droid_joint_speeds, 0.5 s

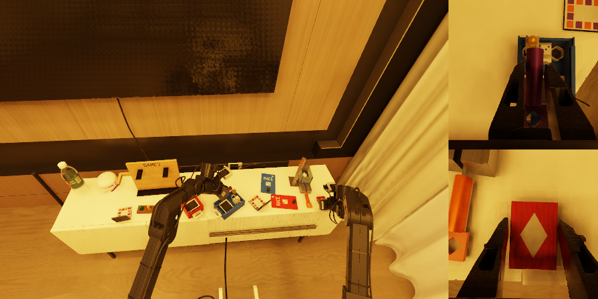R joints -25 120 -70 -30 24 -8, 501 -484 19, 69 1 -73, 3 -100 1, 41. L joints -32 129 -130 28 -8 29, 523 5 122, 40 -59 -71, -82 -57 1, 16. Camera -51 62 965, 70 -5 -71, -6 -100 1

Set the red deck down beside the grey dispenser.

[0.00, -0.01, 0.00, 0.01, 0.00, 0.00, 0.74, 0.00, 0.02, -0.04, 0.03, 0.00, 0.00, 1.00]
